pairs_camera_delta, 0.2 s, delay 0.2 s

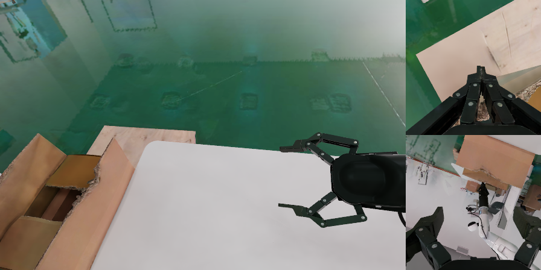R 136 74 374, -83 7 55, -13 94 -32, 94. L -665 131 647, -32 27 91, 65 -63 42, 0. Camera 700, -11 -64 -76

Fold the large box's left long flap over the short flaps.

R: position x=+0 y=+0 z=+0 grip=+1 | L: position x=+37 y=+19 z=+16 rotation rx=-2.6 ry=+2.6 rz=-1.9
